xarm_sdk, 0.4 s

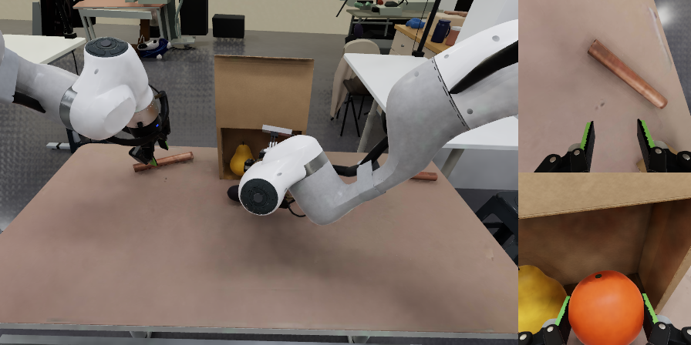R 602 -24 68, 89 -14 -43, -16 -99 0, 76. L 583 299 100, 38 3 -92, 87 -36 34, 54. Camera -64 33 559, 78 -2 -62, 1 -100 4
right.set_servo_cartesian([601.6, -24.2, 67.9, -179.5, -64.8, -9.4])
right.set_gripper_position(737)
left.set_servo_cartesian([582.9, 298.5, 100.3, 159.6, -9.5, 70.8])
left.set_gripper_position(525)

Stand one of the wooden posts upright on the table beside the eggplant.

right.set_servo_cartesian([624.1, -28.4, 55.0, -180.0, -65.2, -9.1])
right.set_gripper_position(346)
left.set_servo_cartesian([608.5, 334.4, 90.3, 166.1, 1.9, 83.0])
left.set_gripper_position(529)
